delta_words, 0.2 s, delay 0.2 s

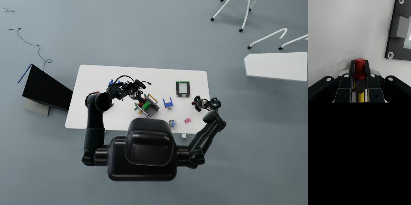R 353 1261 410, -30 90 32, -15 -38 91, 17. L -85 1135 387, 26 96 -1, 71 -20 -67, 21. Camera 1283, 1 95 31, 100 -1 0

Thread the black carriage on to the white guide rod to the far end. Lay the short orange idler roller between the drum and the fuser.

R right 0 close 17 L right 1 down 11 away 1 tipaway 0 close 21
